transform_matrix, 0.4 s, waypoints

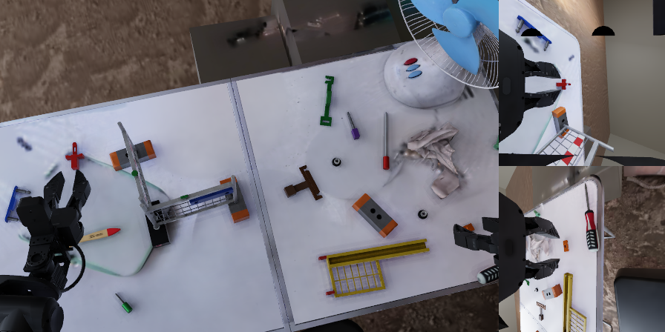R 227 -493 53, 47 0 -88, 8 100 4, 58. L 609 271 42, 85 -17 -50, -20 -98 0, 31. Camera 150 21 1112, 32 -11 -94, -33 -94 0
right matrix: -0.876 0.084 0.475 0.227 0.093 0.996 -0.004 -0.493 -0.473 0.040 -0.880 0.053; gripper: 0.058
left matrix: 0.491 -0.199 0.848 0.609 -0.104 -0.980 -0.170 0.271 0.865 -0.005 -0.502 0.042; gripper: 0.031

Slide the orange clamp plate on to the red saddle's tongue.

right matrix: -0.865 -0.057 0.498 0.210 -0.050 0.998 0.028 -0.503 -0.499 -0.001 -0.867 0.048
left matrix: 0.490 -0.201 0.848 0.609 -0.104 -0.980 -0.172 0.271 0.865 -0.005 -0.501 0.042; gripper: 0.032
